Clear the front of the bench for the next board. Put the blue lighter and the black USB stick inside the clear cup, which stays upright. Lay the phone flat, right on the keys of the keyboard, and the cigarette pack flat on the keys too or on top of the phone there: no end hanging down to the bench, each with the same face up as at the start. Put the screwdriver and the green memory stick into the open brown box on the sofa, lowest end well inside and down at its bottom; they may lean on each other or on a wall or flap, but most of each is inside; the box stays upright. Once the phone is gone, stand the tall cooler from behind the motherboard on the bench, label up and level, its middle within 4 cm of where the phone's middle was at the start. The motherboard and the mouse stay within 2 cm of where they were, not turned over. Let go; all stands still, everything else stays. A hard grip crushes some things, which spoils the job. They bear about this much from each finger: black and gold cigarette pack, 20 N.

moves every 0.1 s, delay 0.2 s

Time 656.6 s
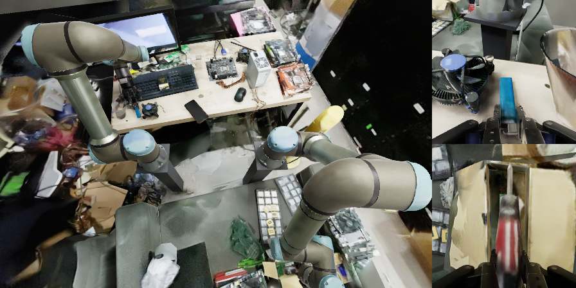C567 R595773204500600500518500402029 L383744413523567429406496466022

R501530500 L492467525
R500533500 L495448527
R500530500 L500438523
R500523500 L504438513504505498490
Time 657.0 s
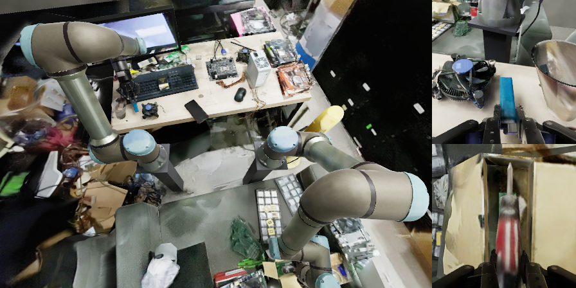C567 R595781204500600500518500402029 L381735419523567429406496466022

R500518500 L504447506507511496490
R500509499 L502463498514521491490
R500504499 L501473497518528489490
R500500500500500500514 L501481494522532487490
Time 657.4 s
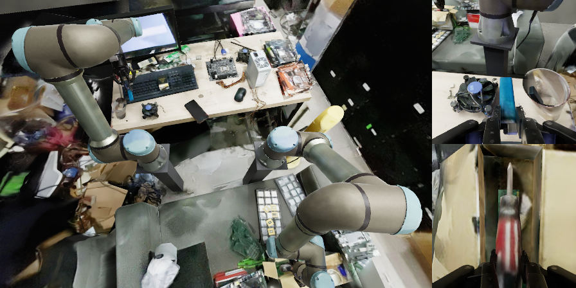C567 R595789204500600500518500402029 L382715423519570431403501474022

R500500501500500500508 L501481494522532488490
R500500501500500500508 L500483492522532487490
L500484491521532487490
L500487489521532487490
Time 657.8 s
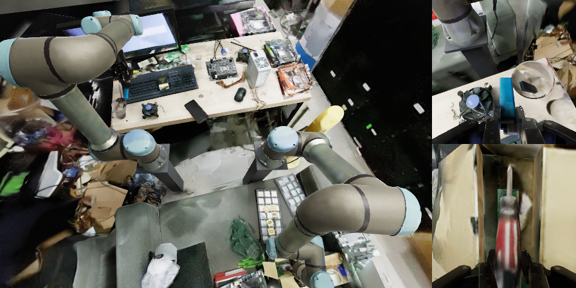C567 R595790204500600500518500402037 L382707421507584447403518516022

L500488488521532488490
L499491487522532488490
L499492485522532487490
L499494483522532487490
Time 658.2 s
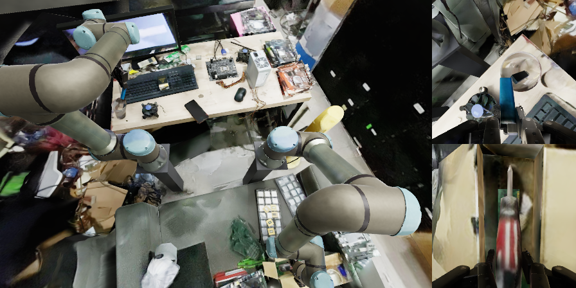C567 R595790204500600500518500402037 L382702417505595469422523558022

L499495482521532487490
L499497483520529488490
L499498484518527489490
L499499488513519492490
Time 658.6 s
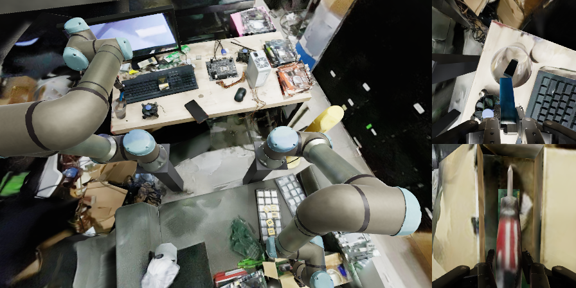C567 R595790204500600500518500402037 L381700411513599493455512589022

L499499492509513495490
L500500497504505498490
L500500499502503499490
hold
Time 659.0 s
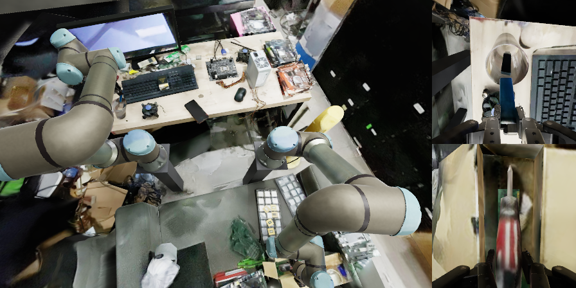C567 R595790204500600500518500402037 L381700407522597504478501598022

hold
hold
hold
R500493500
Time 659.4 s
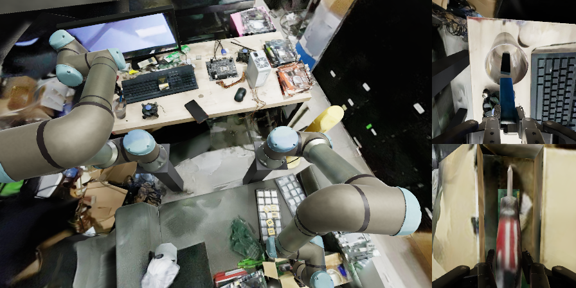C567 R595790204500600500518500402037 L381700407523597505479500598022

R500486500
R500467500
R500454500
R484444511500500500540
R468447523500501500540
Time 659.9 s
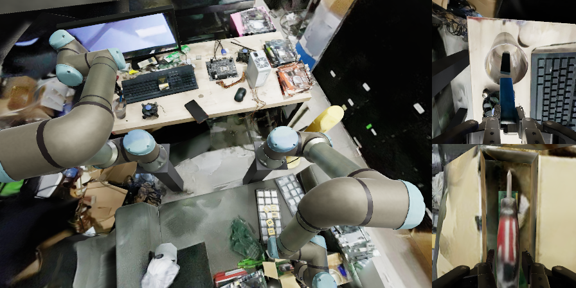C567 R595782204500600500518500402037 L381700407523597505479500598022

R450454535500502500540
R445461538500502500536
R441466541501502500524
R442466540500502500512
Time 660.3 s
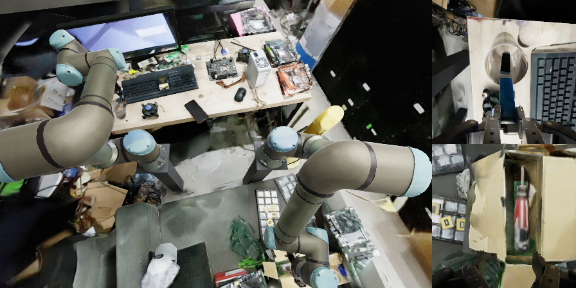C567 R583764213500600500516500401069 L381700407523597505479500598022

R442466541
R442466541500502500500
R442466541
R442466541500503500500
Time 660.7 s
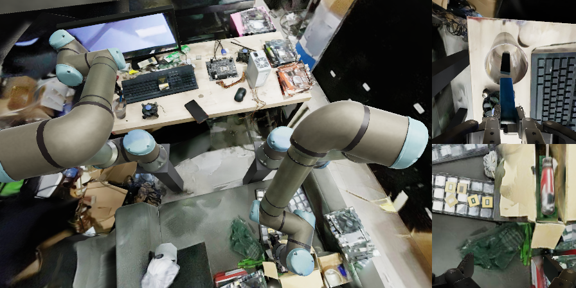C567 R562751228500600500514500401087 L381700407523597505479500598022

R441466541
R441466541500502500500
R442466541500502499500 L497506499
R443466542 L494512498
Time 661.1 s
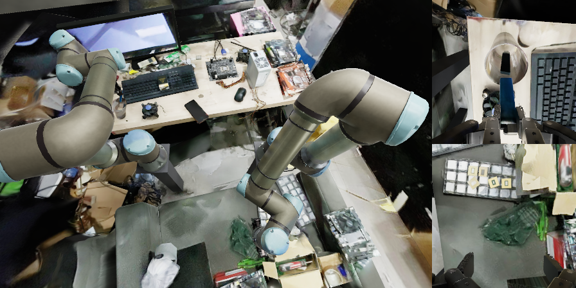C567 R540739243500600500511500401087 L381700407523597505479500598022

R445468545500502500500 L488525497
R446469548500502501500 L484533496
R449472554500503500500 L480539495
R451473557 L480539494
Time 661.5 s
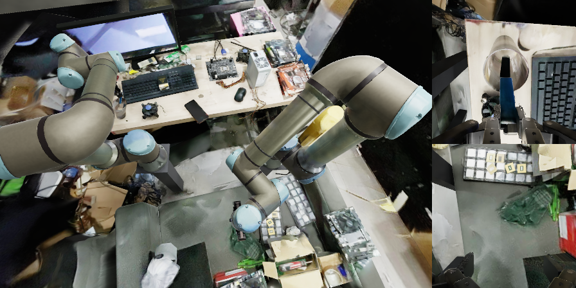C567 R520727259500600500509500400087 L378705407523597505480500598022

R456477562500502500500 L484531495
R460479564 L488523496
R465484568500503500500 L494511498
R469487571 L498506498
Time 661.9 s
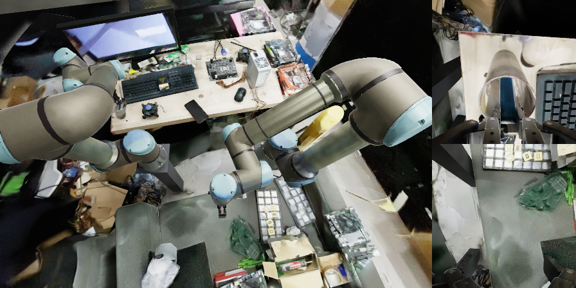C567 R503717280500600500506500400087 L372718405523597505480500598022

R474490574500503500500 L500501499500499500514
R478492575 L500500499500499500508
R483495577500502500500 L500500500500500500508
R486497577500502500500
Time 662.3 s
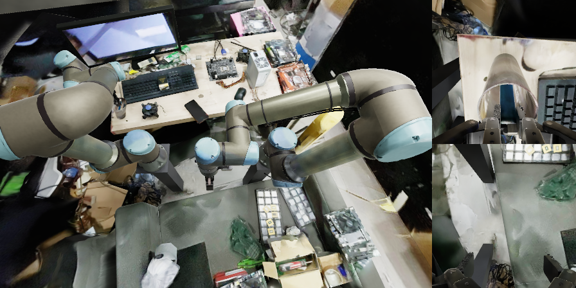C567 R492712306500600500503500400087 L371720405523597505479500598025

R491498578 L500494499
R494499578500502500500 L499487499
R499499579500502499500 L501469500500500500540
R501499578500503499500 L504456501500500501540
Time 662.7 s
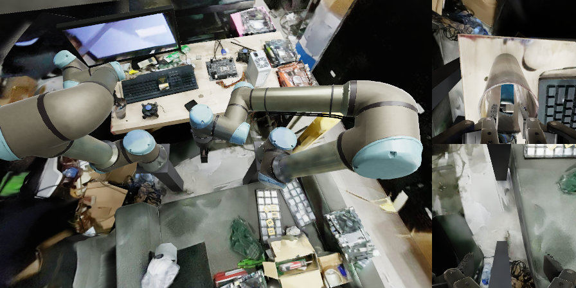C567 R487711335500600500501500400087 L371719405523597505479500598029

R506500579 L532469502501510503540
R509501579500502500500 L557491503502520505540
R514502578500502500500 L575512502502526505532
R516502577 L574514503502525505520
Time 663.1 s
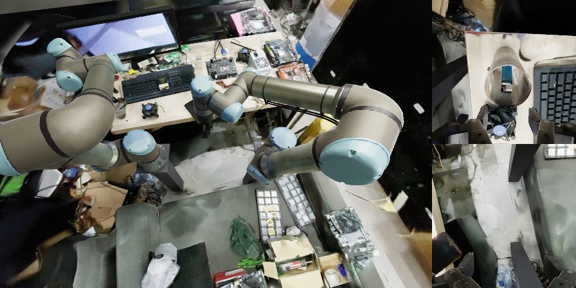C567 R488711363500600500498500400087 L377707405522598504486499599061

R520503576500502500500 L574517503502524505507
R523503576 L574517503502524505500
R525504575500503500500 L574517503502524505500
R526504575 L575517503502524505500
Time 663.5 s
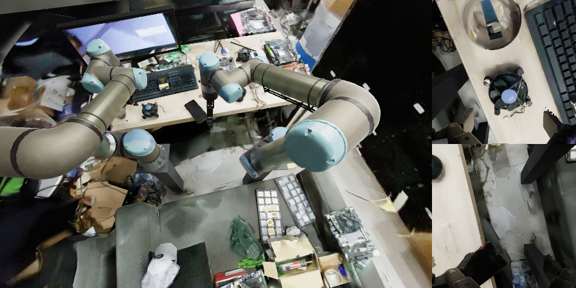C567 R495712391500600500496500400087 L404713406516599500518497598087

R526504575500503500500 L575517503502524505500
R527504575 L575518503502524505500
R526504575500502500500 L574518503502524505500
R526504575500502500500 L574518503502523505500
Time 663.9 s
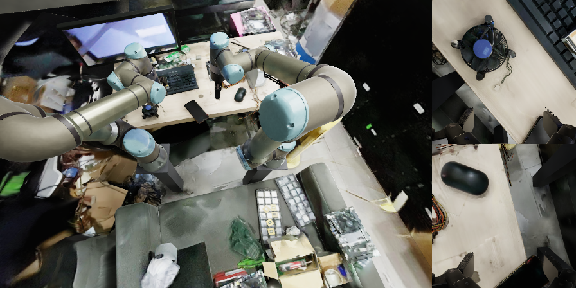C567 R504713419500600500493500400087 L432719407509600499547497588087

R526504575 L573520504502524505500
R527504575500502500500 L573522504502525505500
R526505574 L554533503501518504500
R526505574500503500500 L537541502500510502500
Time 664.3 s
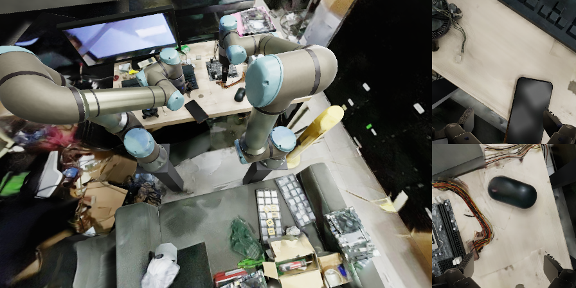C567 R514715446500600500491500400087 L459726408503600499572499570087

R526505574 L515537501500503501500
R527505575499503500500 L507526499
R527505574 L500511499
R527505574499502500500 L500505500
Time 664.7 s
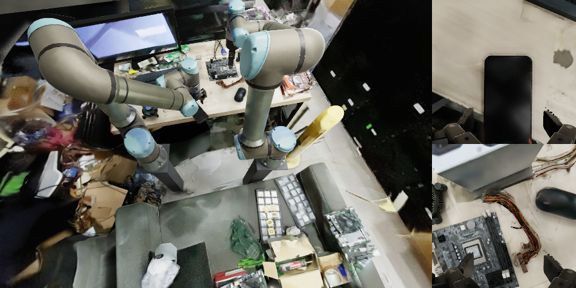C567 R523716473500600500488500401087 L471738409500600500580500560087

R527506573500502500500
R527507574
R521520559
R516533544500501500500
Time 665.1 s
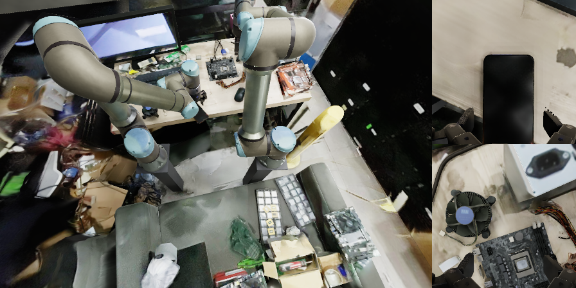C567 R533717500500600500485500401087 L471740408500600500580500559087

R508535520
R504526510
R500513500
R500507500
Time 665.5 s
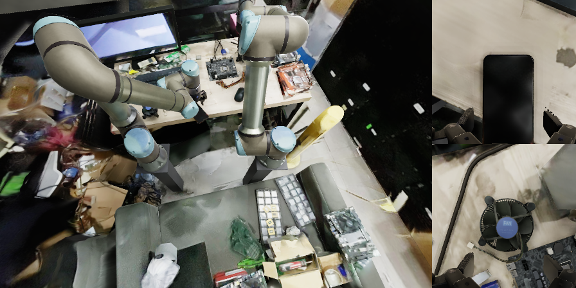C567 R538727515500600500484500401087 L471740408500600500580500559087

R500502499
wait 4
R501502499499496500500 L500505500
R501503498499492500500 L500510500
R502506496500482500500 L500517499
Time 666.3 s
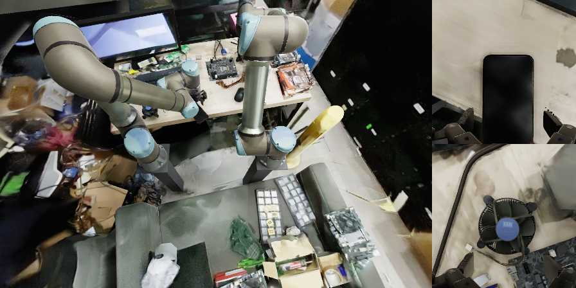C567 R538729515500600500485500401087 L471741409500600500580500559087

R503509495500476500500 L499520499
R505517495500482500500 L499517499
R505522498500493500500 L499512499
R511519500 L499506499
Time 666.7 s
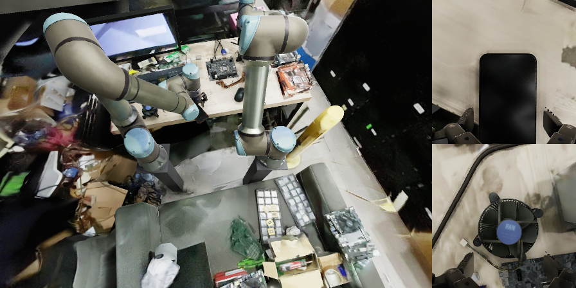C567 R539732513500600500506500400087 L472746409500600500580500560087

R515509501 L499503499
R517501501 L499501499500500500460
R515501501 L499500499500500500460
R509500501 L499500499500500500460
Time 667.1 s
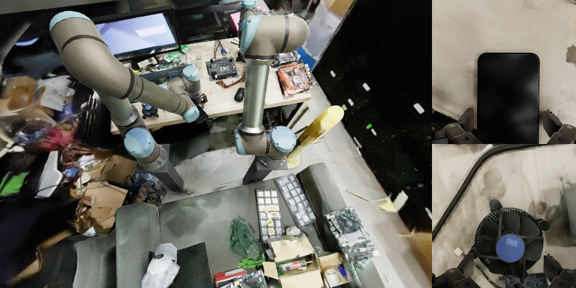C567 R543737513500600500509500400087 L472748409500600500580500560087

R504499501 L500500499500500500460
R500499500500500500460 L500500499500500500460
R500499500500500500460 L500500499500500500460
R500499500500500500460
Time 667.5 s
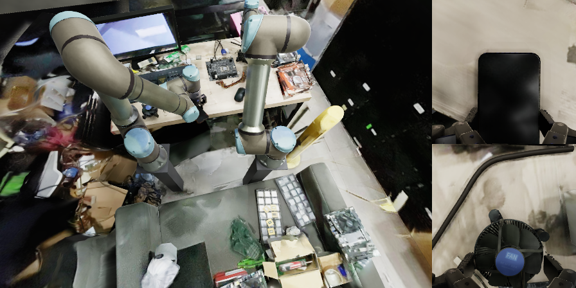C567 R546738513500600500509499400087 L471748409500600500580500560076

R500496500500500500460
R500497501501500500460
R500497500500500500460
R500498501
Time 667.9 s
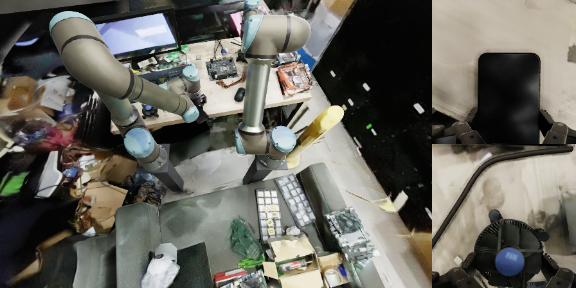C567 R546737513500600499509499400082 L471748408500600500580500560076

R500498500
hold
hold
hold
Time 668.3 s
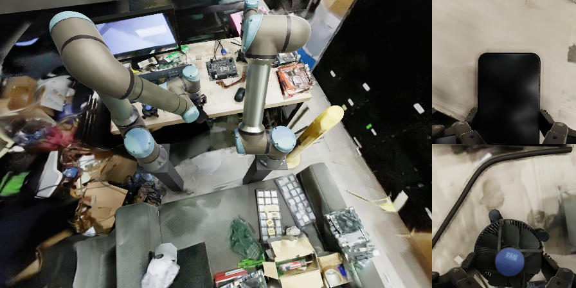C567 R546737513500600499509499400082 L471748408500600500580500560076

R500492501 L500494500
R500485501 L500488500
R497468497 L496473503500498500490
R493456493 L491463506500496499490
R474461475501496500490 L468466517501486499490
R458475459501493500490 L450477525502479499490
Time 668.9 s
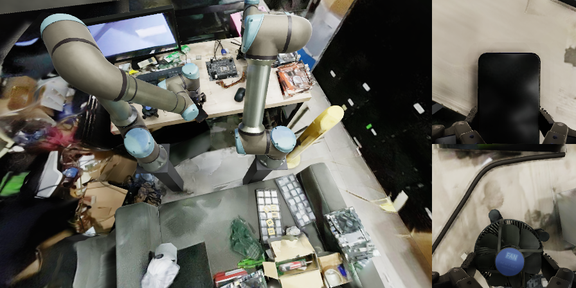C567 R545730513500600499509499400082 L470742408499600500580501560076

R447491443500490500490 L435487531502473500490
R449494441500491500490 L434490530502473499490
R452500438500491500490 L433494531502473499490
R454503437500492500490 L434495532502473499490
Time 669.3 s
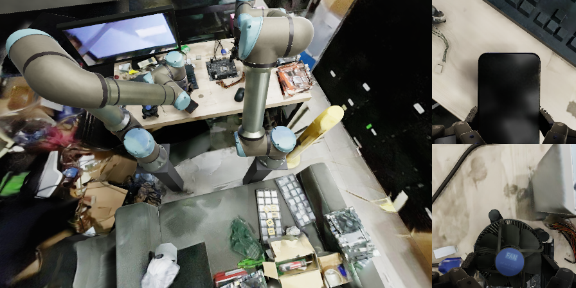C567 R531721498500600500517500402082 L452734417500600501561499579076

R456505436500491500490 L434496532502473499490
R456506436500491500490 L434497532502473499490
R456505436500491500490 L434498532502474499490
R456506436500492500490 L434499532502474500490
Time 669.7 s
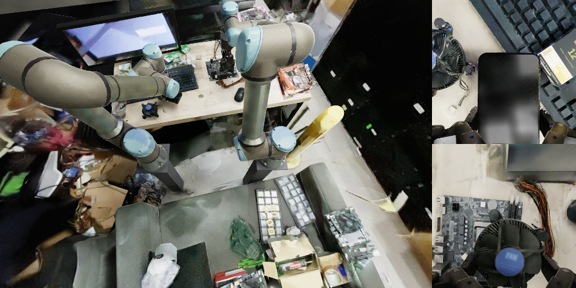C567 R514722475500600500528500404082 L428733428500600504531496595076

R456505436500492500490 L434502531502473500490
R456506436500491500490 L433505531502473500490
R455506436500491500490 L440507529501476499490
R456506436500491500490 L446507526501479499490
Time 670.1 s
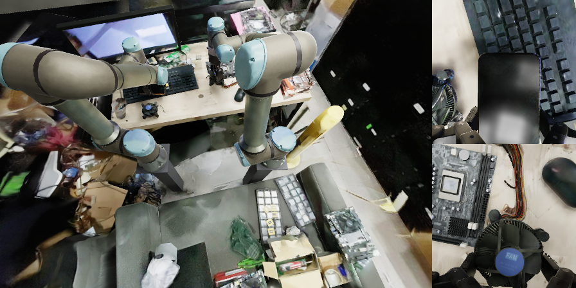C567 R498724451500600500538500408082 L404733439499600506498494600076

R456505436500491500490 L467514516501486499490
R456505436500491500490 L482521509501493500490
R460506442500492500490 L496520502
R465506448500493500490 L498515501
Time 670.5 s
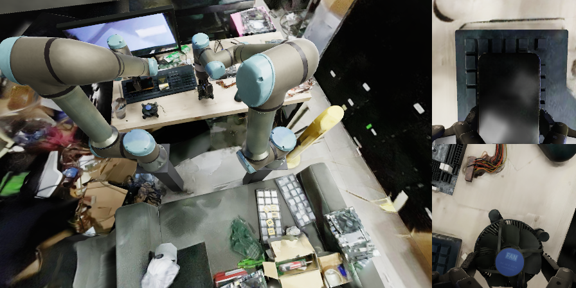C567 R481726428500600500549500413082 L387737447498600507474493596076

R479514468500496500490 L499507500
R488523483 L499504500
R497524496 L499500500500499500514
R499517497 L499500500500499500512
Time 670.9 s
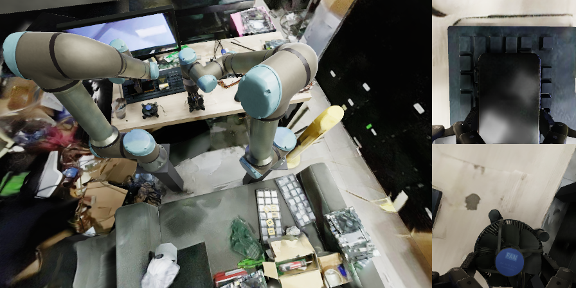C567 R470730412500600500555500417082 L386741447498600507474493596076

R501508499 L499500501500500500512
R501504499 L499500501500500500508
R500501500500500500514 L500494501
R500501500500500500505 L500489500
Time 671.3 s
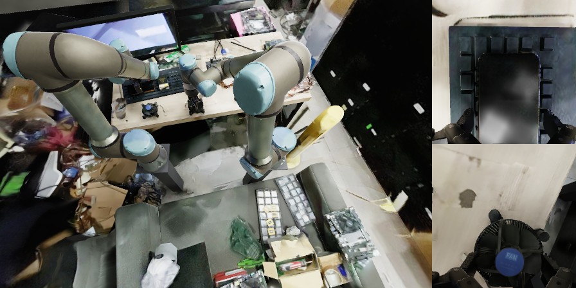C567 R469735411500600500555500417082 L386741447498600507474493596088

R500501500500500500505 L500473501
L500461501
R501495499 L500452501
R500489500 L500453500
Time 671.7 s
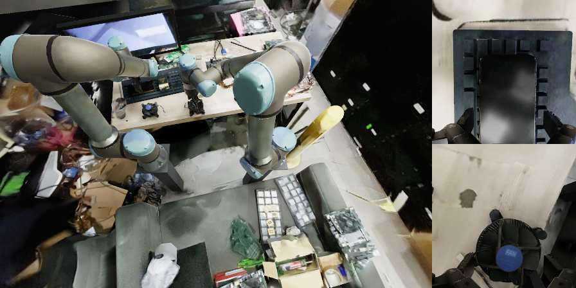C567 R469735411500600500555500417087 L386736447498600506473493596088

R500473500 L500464501
R499461501 L500475501
R499452501 L500490501
R499452501 L500495500
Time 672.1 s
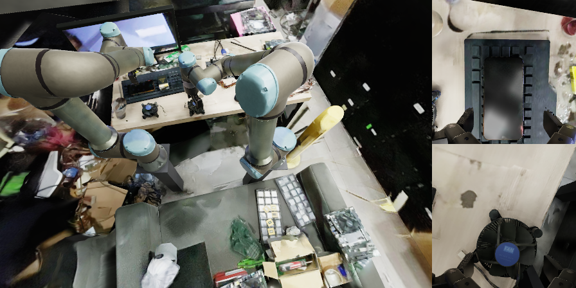C567 R470730411500600500555500417087 L386721447498600507473493596088

R499464501
R500475500
R500489500
R499494501
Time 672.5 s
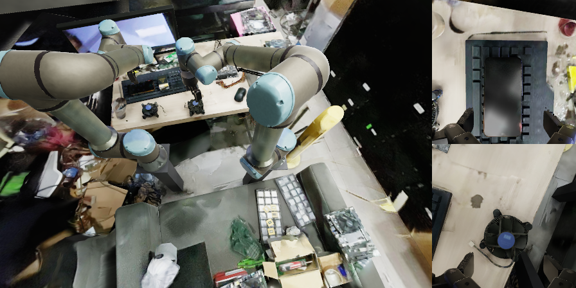C567 R470715411500600500555500417087 L386719447498600507473493596088

hold
hold
hold
hold
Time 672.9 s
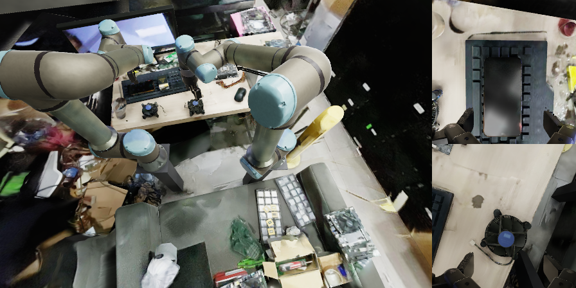C567 R470713411500600500555500417087 L386719447498600507473493596088

hold
hold
hold
hold
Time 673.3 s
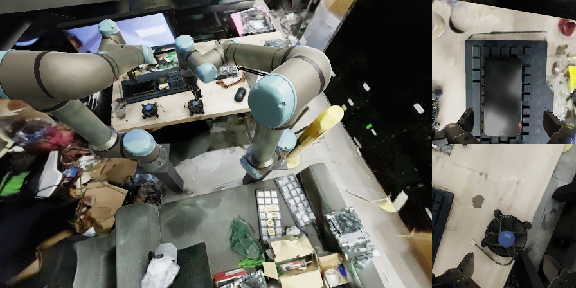C567 R469713411500600500555500417087 L386719447498600507473493596088

hold
hold
hold
hold
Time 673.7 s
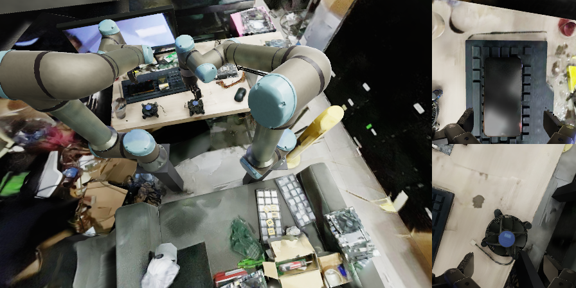C567 R469713411500600500555500417087 L386719447498600507473493596088

hold
hold
hold
hold
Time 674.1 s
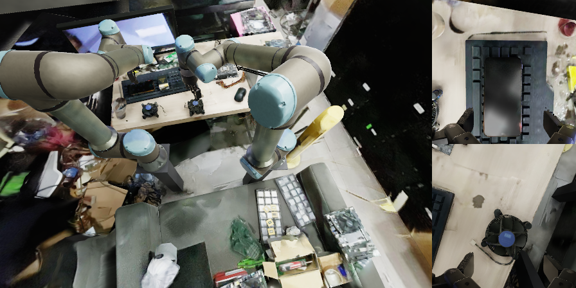C567 R469713411500600500555500417087 L386719447498600507473493596088

done
